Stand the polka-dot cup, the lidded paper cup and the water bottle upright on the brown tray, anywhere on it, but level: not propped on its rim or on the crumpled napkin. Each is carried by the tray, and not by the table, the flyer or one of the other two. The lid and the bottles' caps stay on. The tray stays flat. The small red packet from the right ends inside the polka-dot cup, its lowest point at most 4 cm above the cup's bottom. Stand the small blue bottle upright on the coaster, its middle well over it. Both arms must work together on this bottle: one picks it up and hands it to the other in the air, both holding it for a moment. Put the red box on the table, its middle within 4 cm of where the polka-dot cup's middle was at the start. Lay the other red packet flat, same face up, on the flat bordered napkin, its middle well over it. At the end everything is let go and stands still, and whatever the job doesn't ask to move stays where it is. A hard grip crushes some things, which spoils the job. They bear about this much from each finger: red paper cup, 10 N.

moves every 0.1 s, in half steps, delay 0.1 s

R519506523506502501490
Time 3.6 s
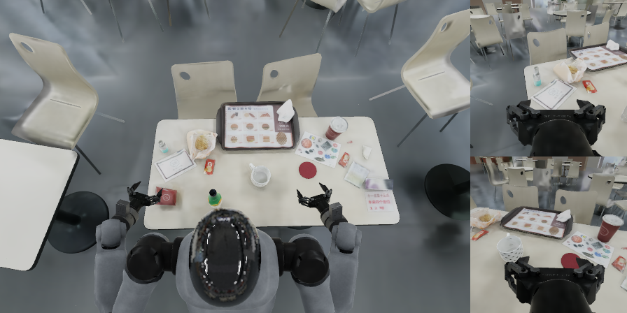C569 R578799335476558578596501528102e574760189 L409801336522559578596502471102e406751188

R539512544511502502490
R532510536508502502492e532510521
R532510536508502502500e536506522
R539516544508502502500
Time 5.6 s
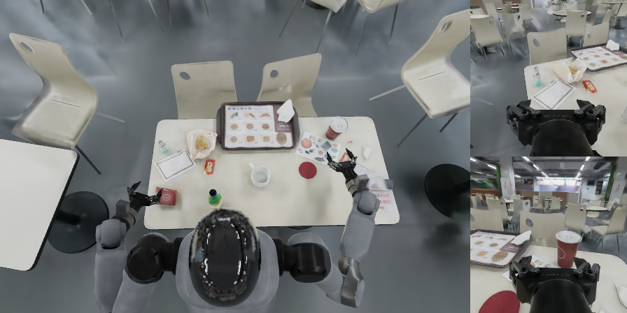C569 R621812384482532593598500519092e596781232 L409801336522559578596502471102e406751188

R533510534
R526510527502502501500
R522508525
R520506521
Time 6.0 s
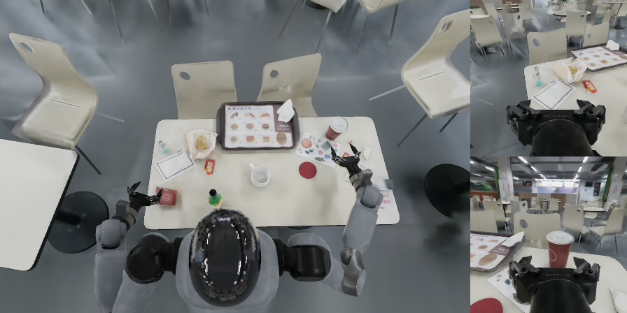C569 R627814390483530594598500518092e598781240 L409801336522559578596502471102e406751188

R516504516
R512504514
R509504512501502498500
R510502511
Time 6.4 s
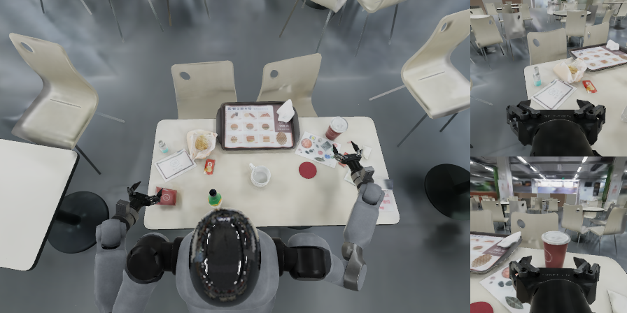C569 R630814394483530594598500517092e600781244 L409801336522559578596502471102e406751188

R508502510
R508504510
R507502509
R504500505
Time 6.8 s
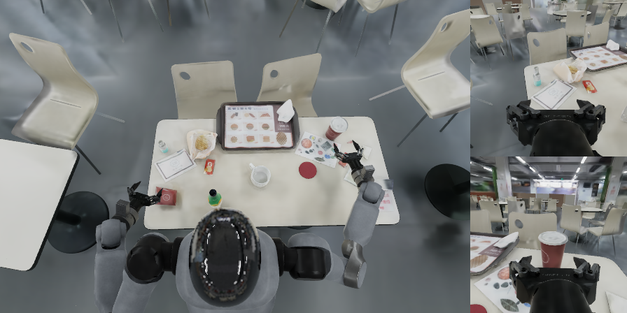C569 R631815395484530594599500517092e600781246 L409801336522559578596502471102e406751188

hold
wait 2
R497508528
R493518554
R491520567
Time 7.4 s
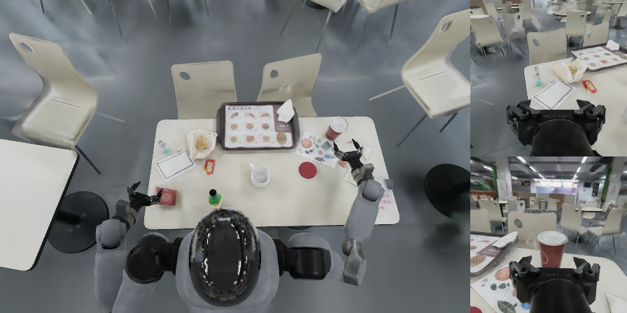C569 R631816399484530594599499517092e600782250 L409801336522559578596502471102e406751188

R491520562
R490518552
R491514542
R496510523
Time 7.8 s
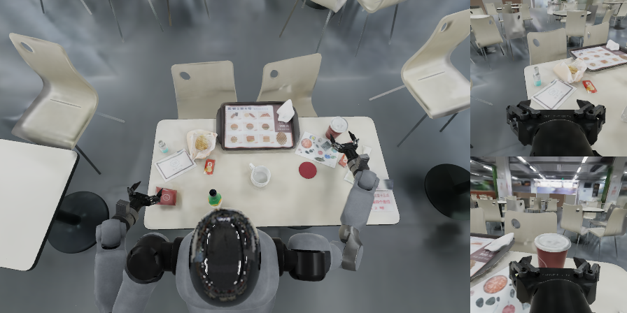C569 R630819410484530594599499517092e600782261 L409801336522559578596502471102e406751188

R496510519
R495510520
R494508522
R496506519
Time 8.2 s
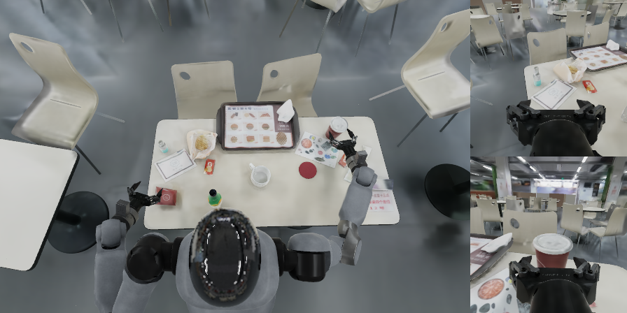C569 R629821415484530594599499517092e599782266 L409801336522559578596502471102e406751188

R496506514
R496506511
R496508511
R495506513
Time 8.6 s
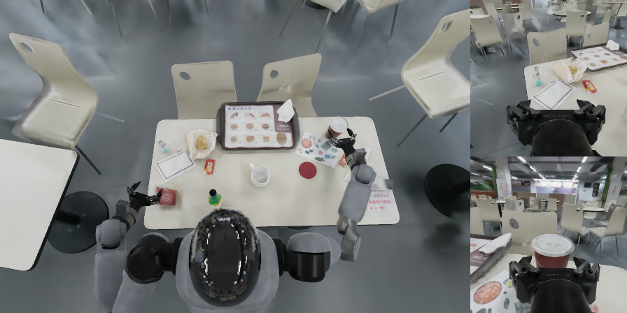C569 R629821417484530594599499517092e599782269 L409801336522559578596502471102e406751188

R496506511
R496504507
R498504503
R497502501
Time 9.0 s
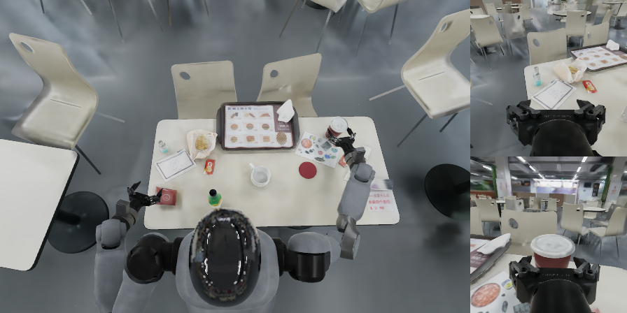C569 R629822419484530594599499517092e598782270 L409801336522559578596502471102e406751188

hold
hold
hold
hold
hold
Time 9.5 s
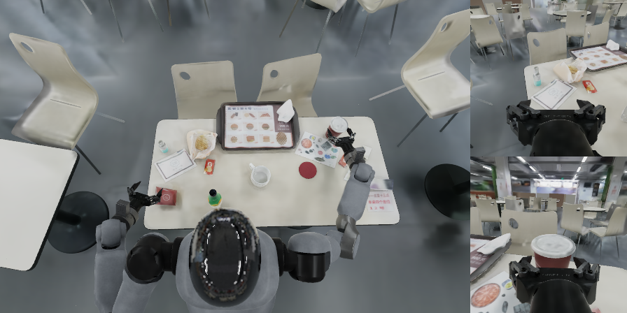C569 R629822419484530594599499517092e598782270 L409801336522559578596502471102e406751188

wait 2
R500502500500500500495
R500500500500500500495
R500500500500500500494
R500500500500500500494
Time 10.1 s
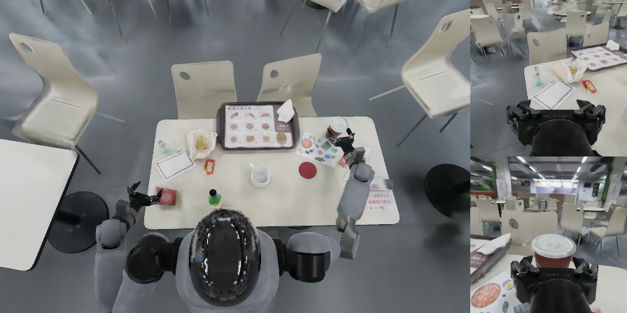C569 R628822419484530594599499517088e598782270 L409801336522559578596502471102e406751188

R500500500500500500494
R500500500500500500494
R500500500500500500494
R500500500500500500494
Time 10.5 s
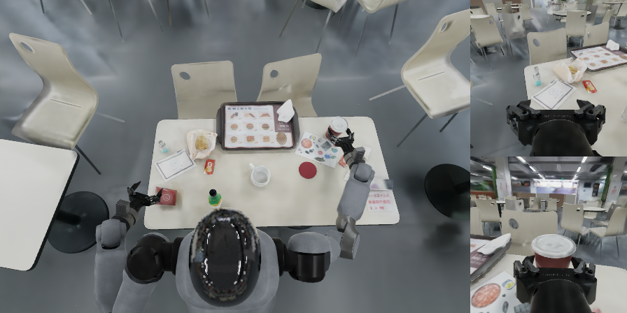C569 R628822419484530594599499517080e598782270 L409801336522559578596502471102e406751188

R500500500500500500494
R500500500500500500495
hold
hold
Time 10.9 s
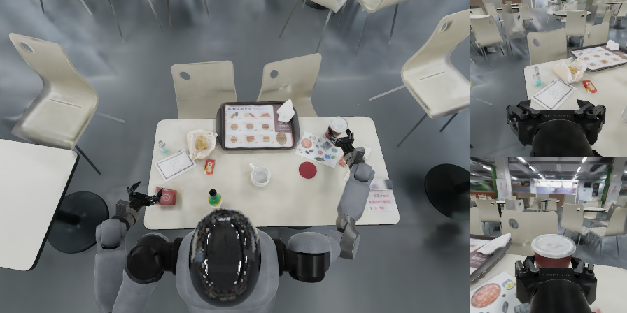C569 R628822419484530594599499517077e598782270 L409801336522559578596502471102e406751188

R500480500500500500507
R500460500
R490438501
R481430500
R483454501
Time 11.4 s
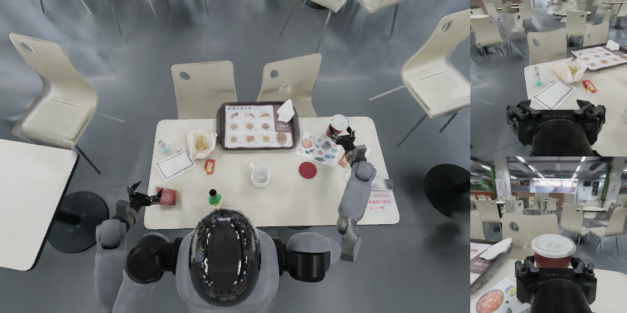C569 R627815419484531594599500516077e599782268 L409801336522559578596502471102e406751188

R495480501
hold
hold
R503496499
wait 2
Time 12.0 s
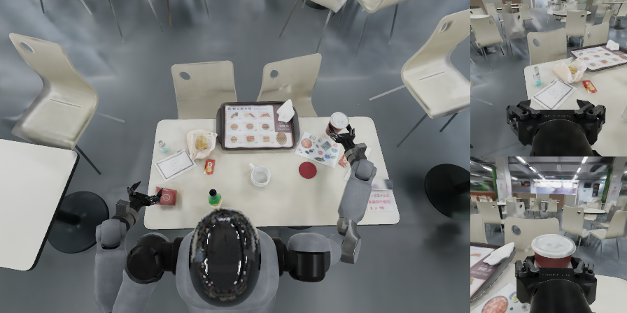C569 R625811419484530594599499517077e599782267 L409801336522559578596502471102e406751188

hold
hold
R471496501500504500500
R442490500500506500500
R439492501
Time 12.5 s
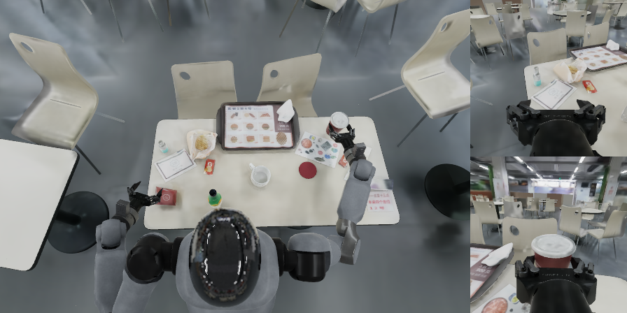C569 R623810419487530594599499514077e598783265 L409801336522559578596502471102e406751188

R442494500502502501500
R436496499500506500500
R414496500501504503500
R443494501
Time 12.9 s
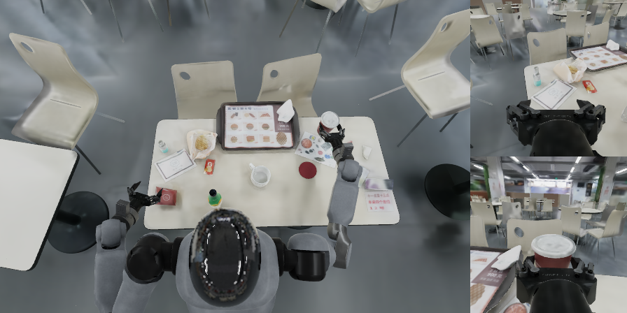C569 R612809419490530595599499510077e591787262 L409801336522559578596502471102e406751188

R446494500500502500500
R437498500498506499500
R411498500502504501500
R442498500
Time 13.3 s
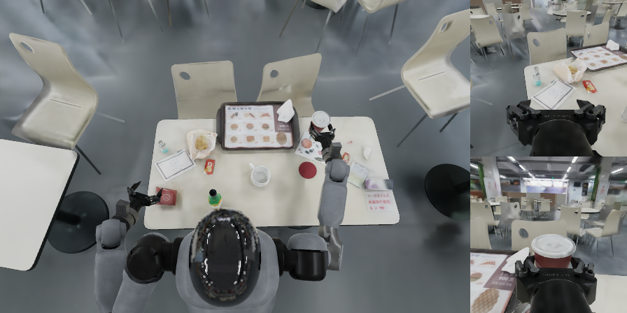C569 R600809419494530595600499507077e585791260 L409801336522559578596502471102e406751188

R446500500500502500500
R439500501500506500500
R411500500501504503500
R443500498
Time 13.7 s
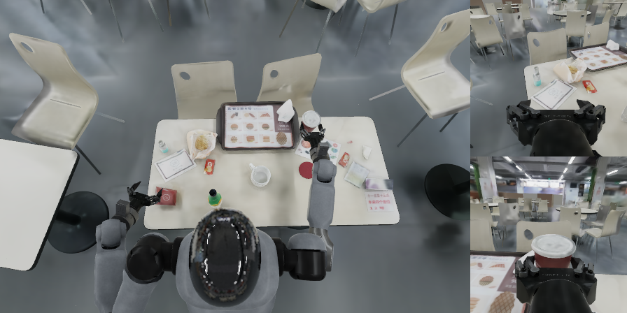C569 R589809419497530595600499503077e577794258 L409801336522559578596502471102e406751188

R446500500502502501500
R439506501500506500500e481506493
R412510499499504502500e476506493
R443504498
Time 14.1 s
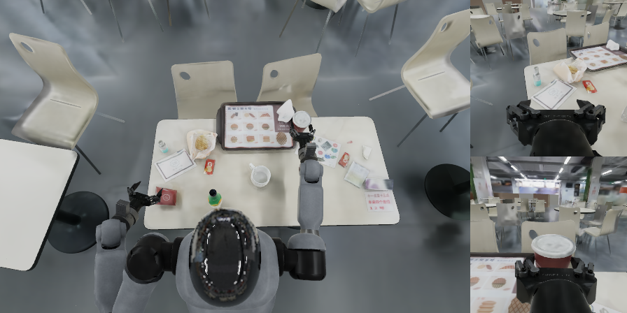C569 R580809419500530596600500500077e572795257 L409801336522559578596502471102e406751188

R453516500
R460526501
R452534499499500502500e503500499
R462528498e514496499
